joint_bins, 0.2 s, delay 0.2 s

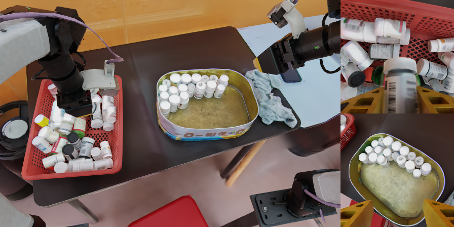R joints -1 71 72 -61 -28 -25, 290 -235 256, 45 47 -76, 57 -81 -16, 51. L joints -18 99 79 -68 7 64, 296 191 127, 0 -12 -99, -99 -12 2, 28. Camera -59 78 640, 50 -16 -85, -17 -98 8

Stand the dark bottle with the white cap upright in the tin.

138 139 120 148 112 117 134 128 125 117 148 150 122 37
